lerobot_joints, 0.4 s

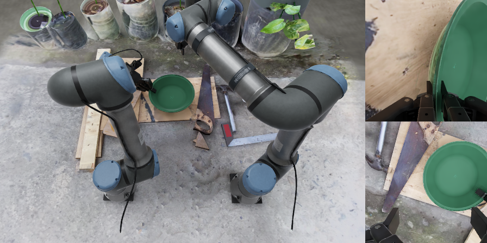R joints -50 -102 -73 -96 90 195, 526 -28 364, 0 0 -100, -41 91 0, 88. L joints -69 -112 -111 -74 51 41, 514 177 68, -12 -72 -69, -13 -67 73, 10. Camera -196 4 1071, 46 0 -89, 2 -100 1
{"right_j1.pos": -49.9, "right_j2.pos": -101.5, "right_j3.pos": -72.5, "right_j4.pos": -95.9, "right_j5.pos": 90.2, "right_j6.pos": 195.2, "right_grip.pos": 100, "left_j1.pos": -69.4, "left_j2.pos": -112.2, "left_j3.pos": -111.1, "left_j4.pos": -74.4, "left_j5.pos": 51.2, "left_j6.pos": 40.6, "left_grip.pos": 11}

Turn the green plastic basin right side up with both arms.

{"right_j1.pos": -49.9, "right_j2.pos": -101.5, "right_j3.pos": -72.5, "right_j4.pos": -95.9, "right_j5.pos": 90.2, "right_j6.pos": 195.2, "right_grip.pos": 100, "left_j1.pos": -69.4, "left_j2.pos": -113.9, "left_j3.pos": -111.4, "left_j4.pos": -73.2, "left_j5.pos": 51.6, "left_j6.pos": 40.2, "left_grip.pos": 0}
